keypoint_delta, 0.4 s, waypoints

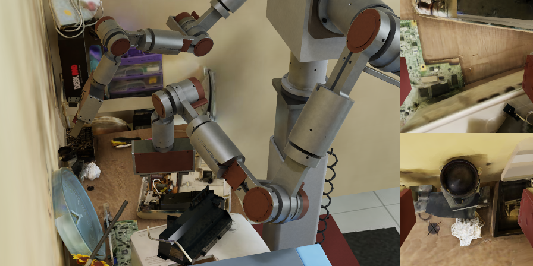R -367 968 1464, -49 87 -4, -7 1 100, 60. L -92 978 1203, -3 97 25, 100 0 10, 66. Base. Camera 1158, 0 56 83, 100 0 0

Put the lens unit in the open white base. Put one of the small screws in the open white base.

R495536486496500511503498502 L486588525501506457509505474 B500500500
